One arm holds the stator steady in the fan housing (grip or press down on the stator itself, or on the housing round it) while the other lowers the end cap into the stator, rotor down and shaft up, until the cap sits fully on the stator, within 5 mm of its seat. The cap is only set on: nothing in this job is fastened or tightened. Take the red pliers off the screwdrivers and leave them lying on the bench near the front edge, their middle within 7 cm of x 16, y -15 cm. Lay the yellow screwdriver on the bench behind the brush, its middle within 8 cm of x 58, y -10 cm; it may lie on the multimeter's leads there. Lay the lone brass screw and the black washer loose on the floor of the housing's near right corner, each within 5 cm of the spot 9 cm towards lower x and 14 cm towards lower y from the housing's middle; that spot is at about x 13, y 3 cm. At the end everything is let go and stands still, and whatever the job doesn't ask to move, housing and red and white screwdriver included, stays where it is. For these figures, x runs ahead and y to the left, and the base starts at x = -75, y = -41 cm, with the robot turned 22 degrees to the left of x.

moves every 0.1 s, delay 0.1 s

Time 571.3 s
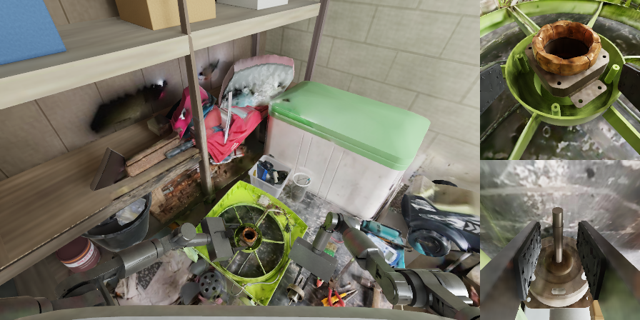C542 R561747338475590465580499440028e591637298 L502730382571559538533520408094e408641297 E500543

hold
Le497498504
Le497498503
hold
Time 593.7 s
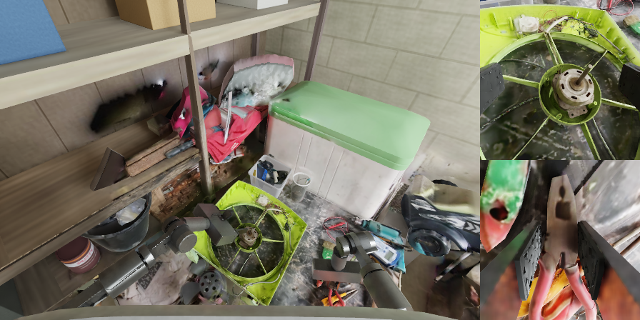C542 R595750338517599498597483484027e603654267 L499702383561564546559500420094e403649283 E500543

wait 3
R500491500
R500482500
R494472499501500499490
R488463499502500498490
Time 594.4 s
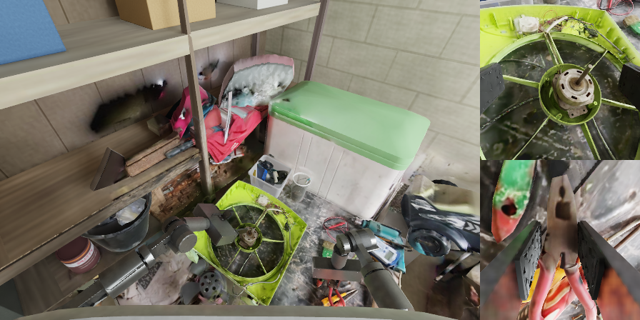C542 R594746338517599498597483485027e603654266 L499702383561564546559500420094e403649283 E500543

R476466497504499497490
R464470497506499496490
R459472496506499496490
R459473496506499495490
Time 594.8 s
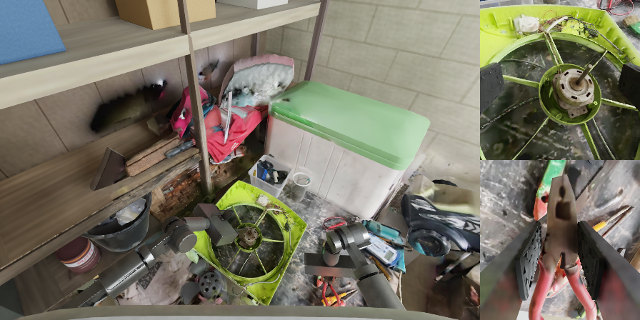C542 R585732337521598504597480484027e599655263 L499702383561564546559500420094e403649283 E500543

R476485498504499497490
R493496499
hold
hold
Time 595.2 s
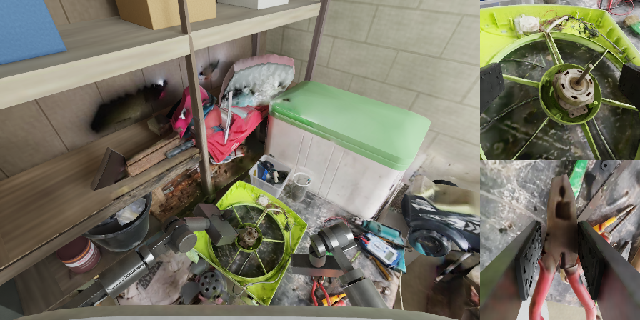C542 R573724336525596510596477484027e591656262 L499702383561564546559500420094e403649283 E500543

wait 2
R496506500e497500501
R485521501501501499490e489499500
R475536499502501498490e481499500
R469542496503499498490e478498499
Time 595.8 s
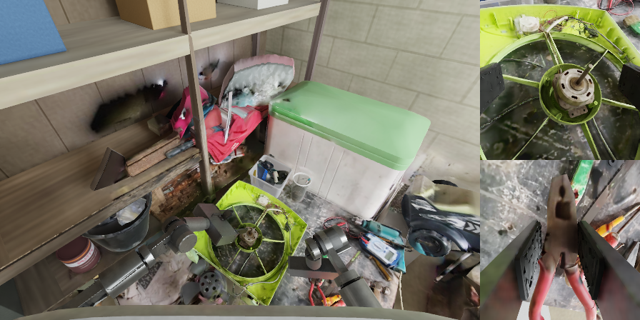C542 R572729336526596510595475483027e590655262 L499702383561564546559500420094e403649283 E500543

R472538495503498498490e480498499
R481524496e486498500
R492508499e494499501
R498501501
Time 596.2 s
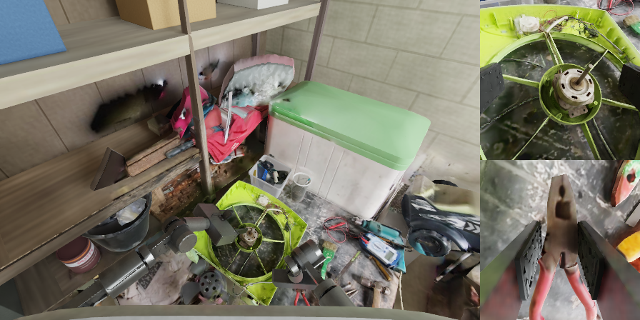C542 R561744334529595513595474483027e582655261 L499702383561564546559500420094e403649283 E500543

hold
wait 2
R500502500
R500504500
R500505500
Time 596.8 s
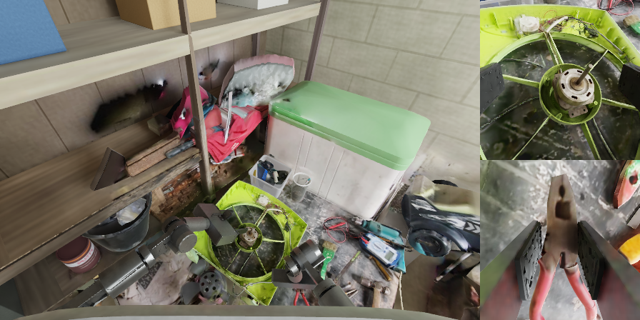C542 R560745335529595514595474484027e582655261 L499702383561564546559500420094e403649283 E500543

R500504500
R500503500
R500503500
R499504500
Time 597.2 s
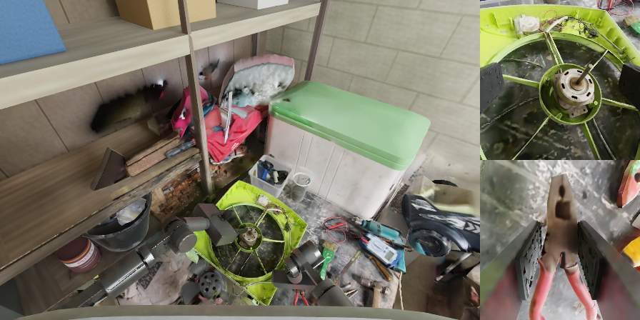C542 R561747334529595513595474483027e582655262 L499702383561564546559500420094e403649283 E500543

R499503500
R500503500
R500503500
R500503500
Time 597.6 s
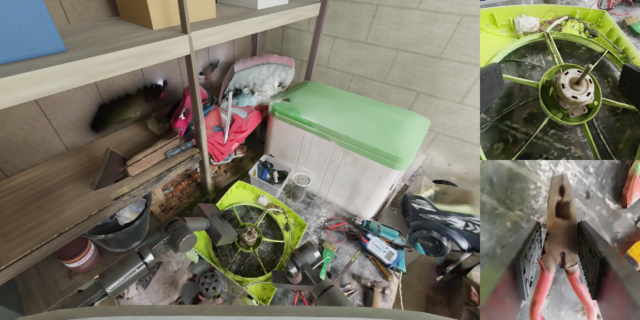C542 R560748335529595513595474483027e581655262 L499702383561564546559500420094e403649283 E500543

R500503500
R500503501
R500503501
R500503501
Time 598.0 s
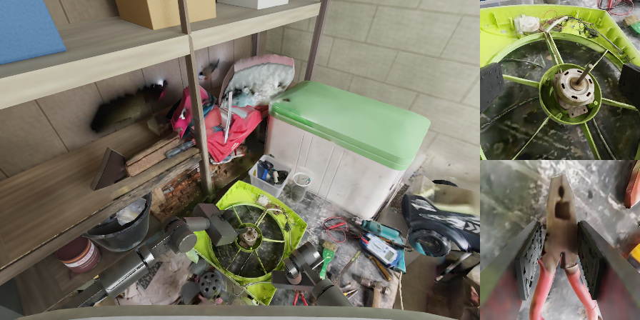C542 R561749335529595513595474483027e581654262 L499702383561564546559500420094e403649283 E500543

hold
hold
hold
hold
R500500500501501500514
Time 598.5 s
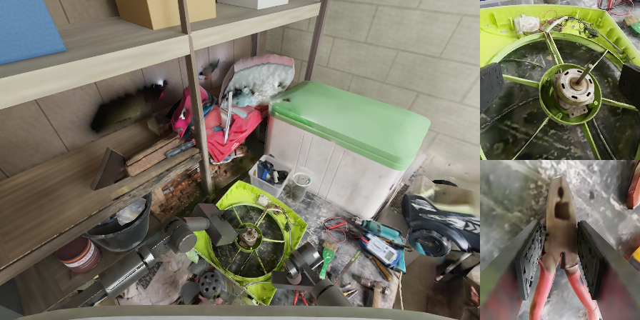C542 R561750335529595513595474483027e581654262 L499702383561564546559500420094e403649283 E500543

R500500500501501500510
hold
hold
hold
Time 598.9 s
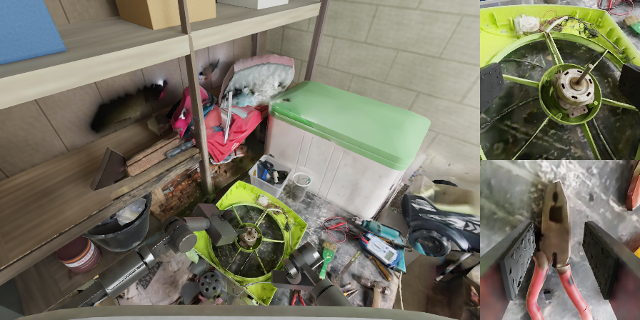C542 R560750335529595514595474482038e581654262 L499702383561564546559500420094e403649283 E500543

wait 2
R497491499
R495482497
R502471501498494501500
R512464505497489502500
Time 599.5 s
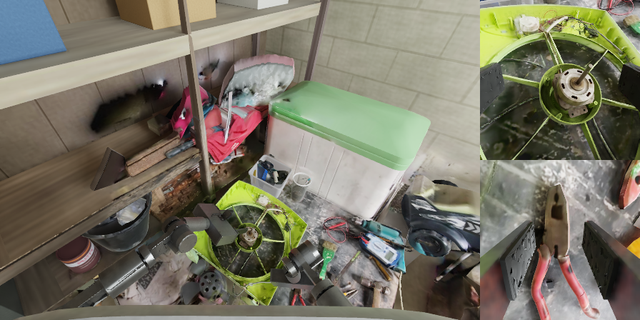C542 R559744335528595514595474485038e582655262 L499702383561564546559500420094e403649283 E500543

R523469510496487503500
R530475514495485503500
R533477514496484504500
R532477514496484504500
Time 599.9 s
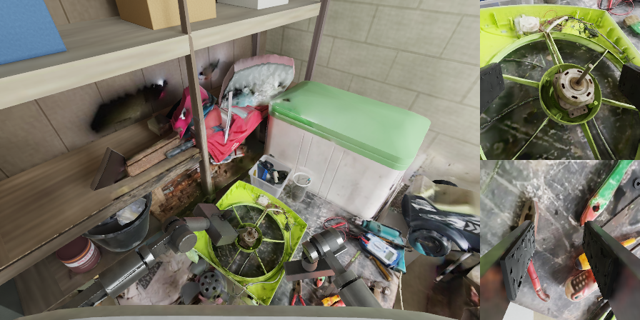C542 R569731339521597514597478508038e594655264 L499702383561564546559500420094e403649283 E500543

R533477514495485503500
R533476516495484503500
R519486509498491502500
R506497503
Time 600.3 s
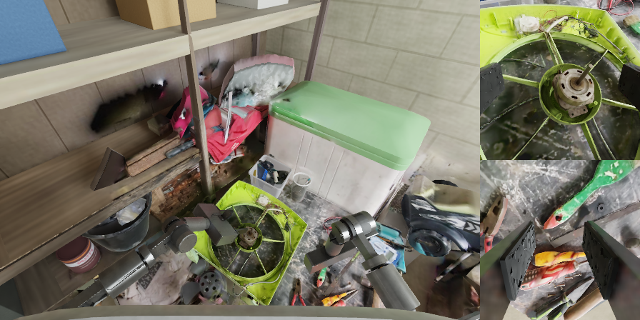C542 R582721345513599511593484532037e608653269 L499702383561564546559500420094e403649283 E500543

hold
hold
hold
R501503501499499500500e501499502
R506511505497494501500e504498505
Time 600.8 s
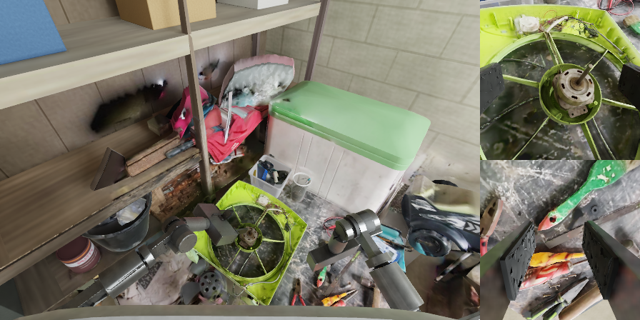C542 R583721345513599511593485533037e609652270 L499702383561564546559500420094e403649283 E500543

R512521509496489502500e508496508
R518529512495487503500e511494512
R524532513495485503500e513492514
R528532514495486503500e513492515
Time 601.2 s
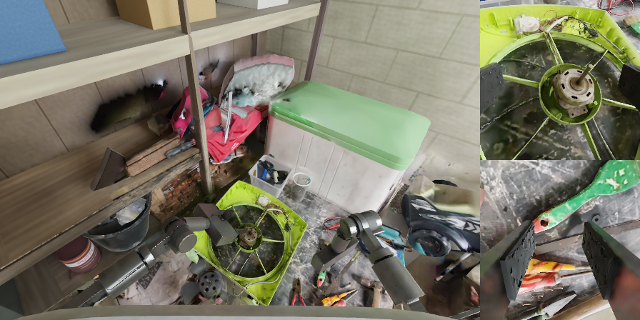C542 R588731349507600505586491550037e613651274 L499702383561564546559500420094e403649283 E500543

R529530512496487504500e513491515
R528524511498490504500e512492512
R524518508499493503500e509494509
R514510505499496502500e505496506
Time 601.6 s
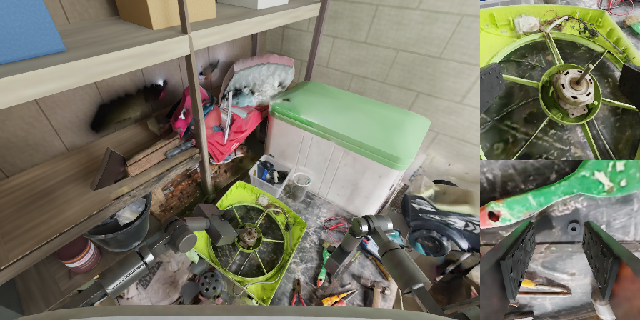C542 R599743353502600501576498565037e617648279 L499702383561564546559500420094e403649283 E500543

R505504502e502498503
hold
hold
hold
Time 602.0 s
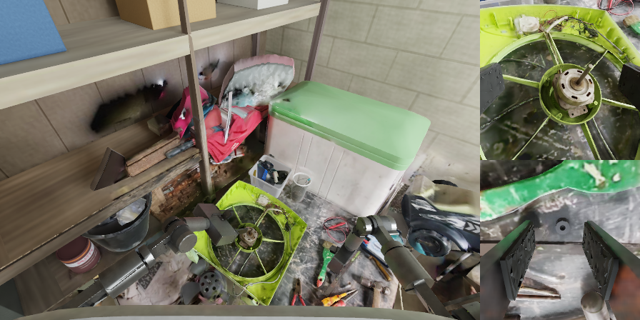C542 R602745354500600500574500567037e619646280 L499702383561564546559500420094e403649283 E500543

hold
R501501500501500500490
R501502500501500500490
R501503500
R500504500
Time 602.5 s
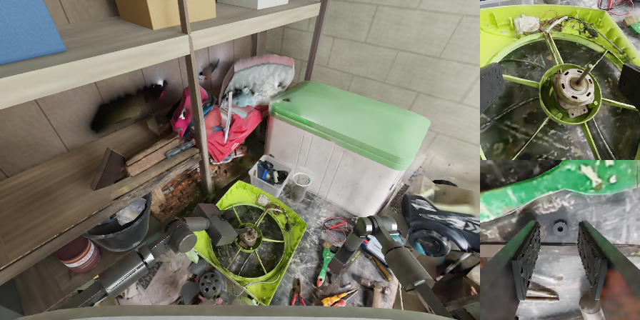C542 R603745355500600501574499567029e619646280 L499702383561564546559500420094e403649283 E500543

R500502500
R500502500
R501503500
R501503500
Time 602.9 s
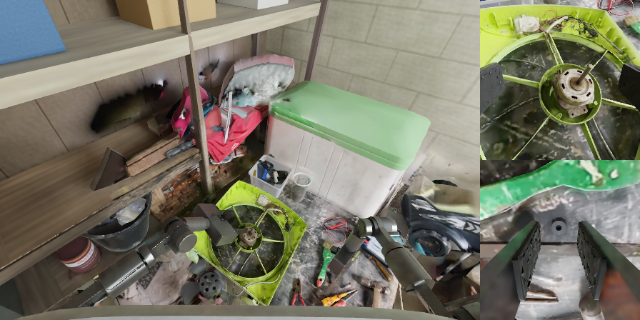C542 R604747354501600501574499567029e619646280 L499702383561564546559500420094e403649283 E500543

R500503500
R500503500
R500503500
R500503500
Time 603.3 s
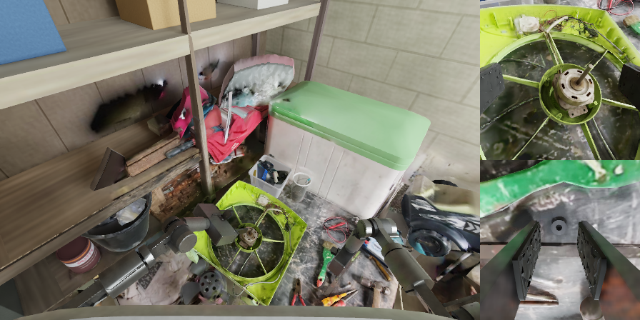C542 R604748354501600501574499567029e618646280 L499702383561564546559500420094e403649283 E500543

R500503500
R500503500
R500503500
R500503500
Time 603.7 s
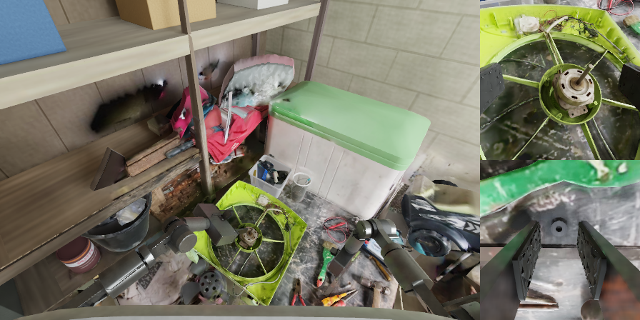C542 R604749354501600501574499567029e618646281 L499702383561564546559500420094e403649283 E500543

R500503500
R500503501
R500503501
R500503501
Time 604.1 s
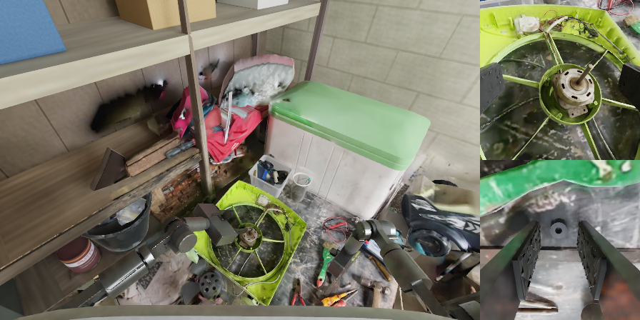C542 R604751354501600501574499567029e618646281 L499702383561564546559500420094e403649283 E500543

R500503500
R500503500
hold
R500502500
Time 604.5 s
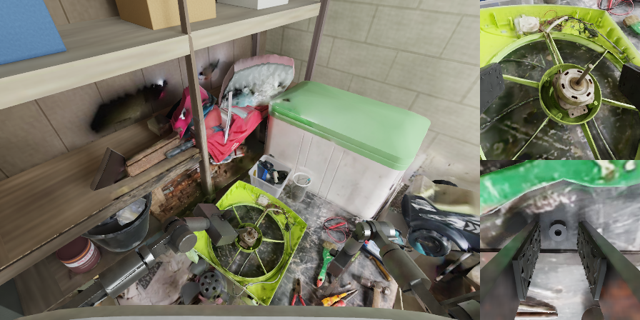C542 R604752354501600501574499567029e617646281 L499702383561564546559500420094e403649283 E500543

R500503500
R499503500
R500503500
R500503500
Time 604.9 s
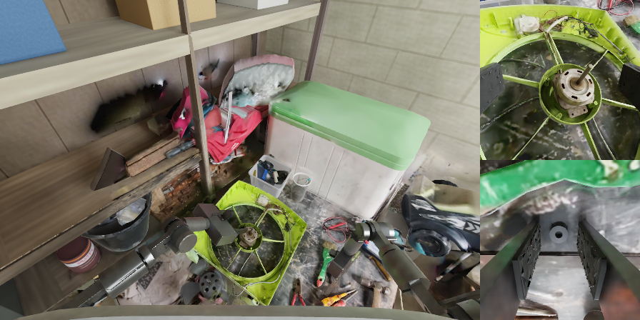C542 R604753354501600501574499567029e617646282 L499702383561564546559500420094e403649283 E500543

R500503500
R500500500
R500500500
hold
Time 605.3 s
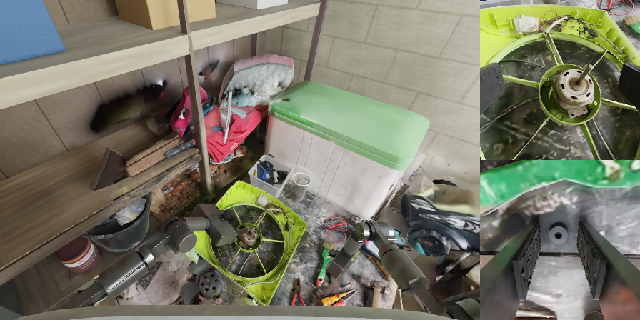C542 R604753354500600501574499568029e617646282 L499702383561564546559500420094e403649283 E500543

R500500500
R500499500
hold
hold
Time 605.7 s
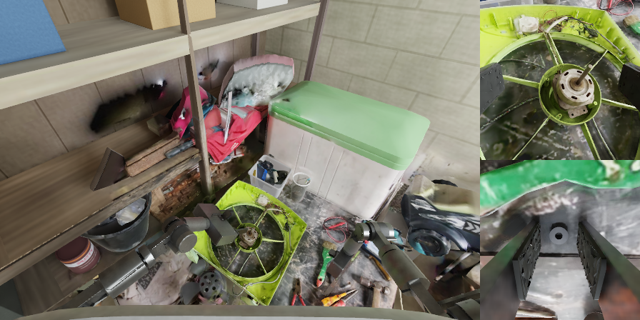C542 R604753354500600501574499568028e617646282 L499702383561564546559500420094e403649283 E500543

hold
R500499499499500500472
R500499499499500500472
R500500501500500500488
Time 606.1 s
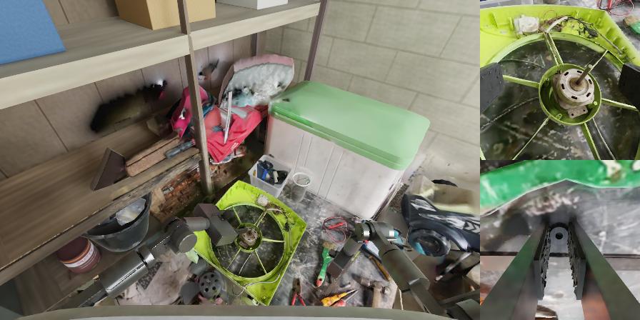C542 R604753354500600501574499568013e617646281 L499702383561564546559500420094e403649283 E500543

R501500500500500500488
R500500500500500500488
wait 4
R500490500
R500481500
R489472497501503501490
R476465494503505501490
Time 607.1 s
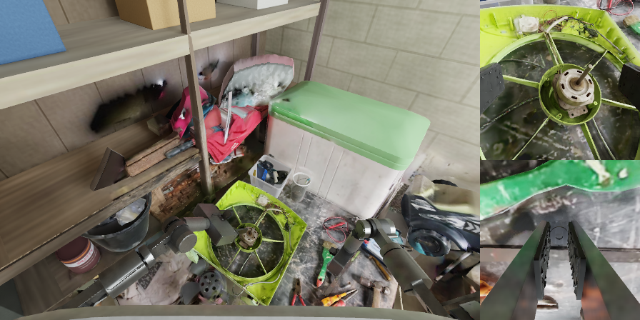C542 R602747354500600501574499567013e618647280 L499702383561564546559500420094e403649283 E500543

R467467491504507501490
R461470489504509502490
R459472488505509502490
R458472489505508502490
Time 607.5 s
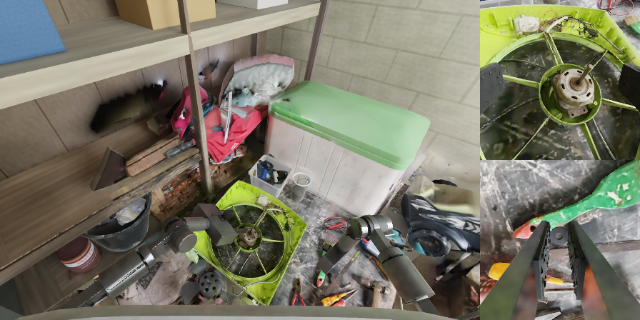C542 R587733351498600508582497557013e616650272 L499702383561564546559500420094e403649283 E500543

R458472489504508503490
R458471489504509503490
R458471489505509502490
R458471489505509502490
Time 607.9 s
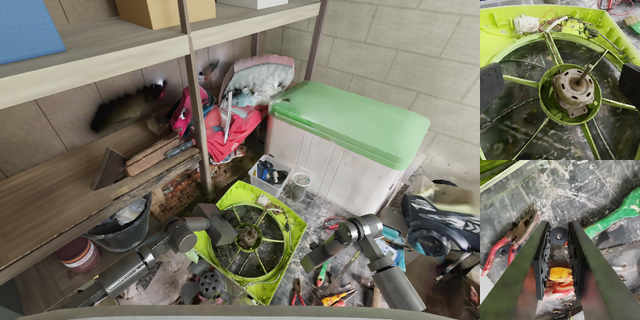C542 R569720346496599516589496545013e608654267 L499702383561564546559500420094e403649283 E500543

R476484494502505501490
R494497499
R500500500
hold
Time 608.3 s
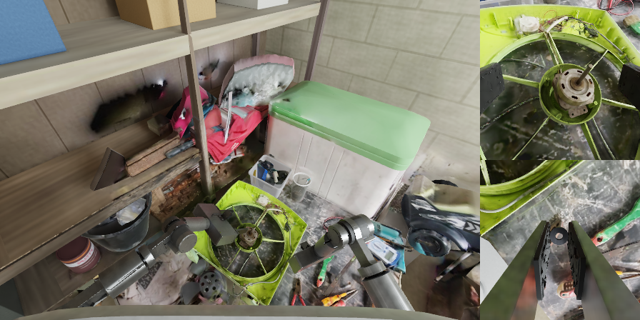C542 R560714344496598519592497539013e602655265 L499702383561564546559500420094e403649283 E500543

hold
R494507499501502500490e496501496
R477523494503508500490e483504486
R455539486504513501490e467507475
R439545478506514502490e458506467
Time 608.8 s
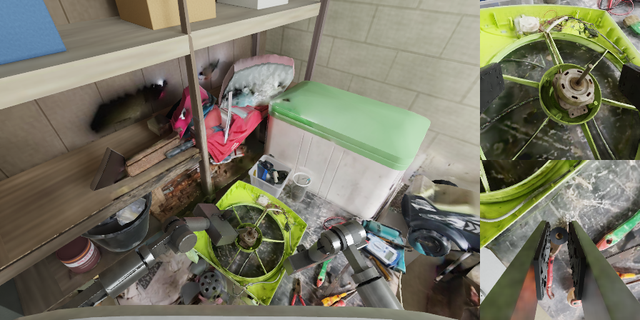C542 R554721343498597522595496530013e597656260 L499702383561564546559500420094e403649283 E500543

R433540473508513504490e458503465
R438528474507509505490e464501469
R458516482504505503490e476499481
R483505493e490499493
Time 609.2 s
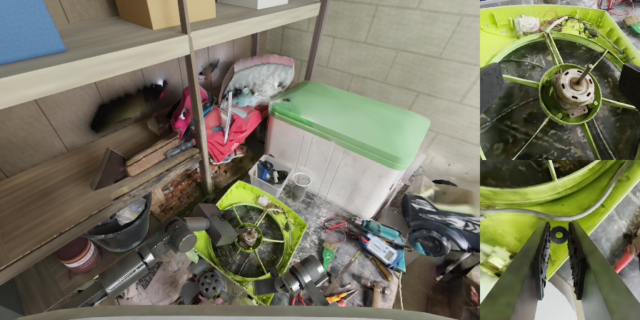C542 R529736333497595532599499513013e582657248 L499702383561564546559500420094e403649283 E500543

R497500499
hold
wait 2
R499505501
R499508503
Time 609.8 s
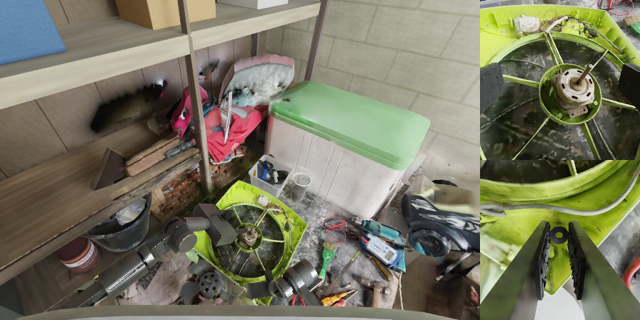C542 R526737332497594533599499512013e579657247 L499702383561564546559500420094e403649283 E500543

R500508503
R500508503
R499507503
R498506503
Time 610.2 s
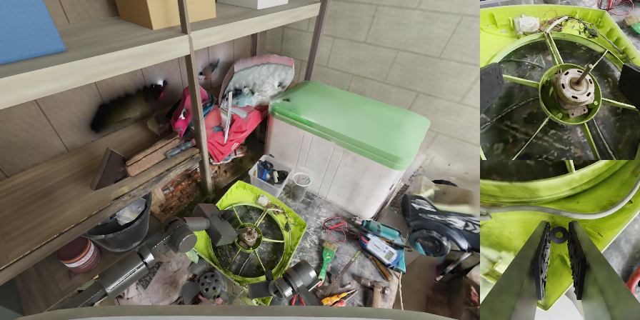C542 R527741333498594533599499512013e579657248 L499702383561564546559500420094e403649283 E500543

R499505502
R500505502e505501504
R500505501e505501505
R499504502501499500490
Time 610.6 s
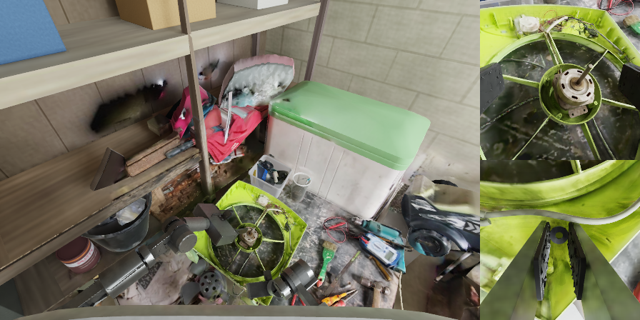C542 R526743334497594533599499511013e579657250 L499702383561564546559500420094e403649283 E500543

R500503502
R500503501
R499503501
R500503501
